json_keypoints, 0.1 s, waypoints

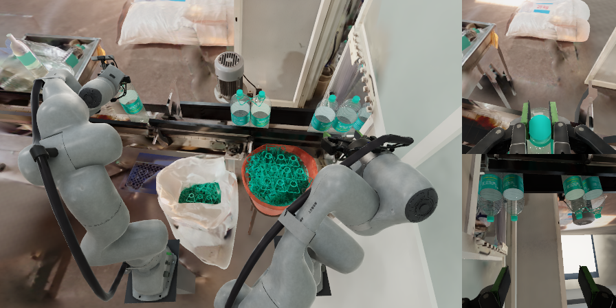R 247 -356 537, 83 4 -56, -2 100 3, 87. L 719 454 351, 85 7 -53, 10 -99 3, 27. Camera -183 -24 1182, 50 -1 -86, -3 -100 -1
{"right": {"points": [147.0, -359.9, 603.2, 247.9, -409.2, 534.9, 245.6, -301.9, 538.4]}, "left": {"points": [617.0, 445.2, 414.1, 720.8, 430.6, 351.2, 716.2, 476.9, 350.0]}}

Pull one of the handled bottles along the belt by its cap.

{"left": {"points": [636.4, 484.5, 414.1, 738.6, 490.7, 350.8, 735.1, 510.5, 350.2]}}
